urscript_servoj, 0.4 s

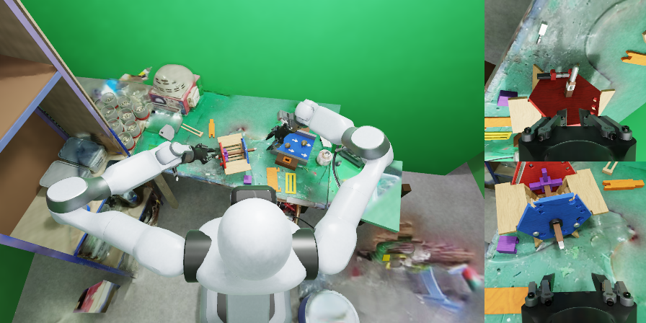R joints 41 58 -101 68 62 -7 -55, 584 -120 111, 4 49 -87, 100 -3 3, 59. L joints -37 -24 89 -110 121 -20 -15, 514 131 152, 45 -53 -72, 88 41 25, 19. Camera -128 30 1247, 48 -2 -88, -2 -100 1
servoj([0.7129, 1.0166, -1.7674, 1.1811, 1.0902, -0.1251, -0.9532]) # right
rq_move(88) # right
servoj([-0.6478, -0.4257, 1.5511, -1.9143, 2.1200, -0.3552, -0.2598]) # left
rq_move(201) # left

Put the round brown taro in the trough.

servoj([0.6404, 0.8737, -1.7328, 1.1801, 1.1204, -0.1185, -0.8771]) # right
rq_move(86) # right
rq_move(199) # left
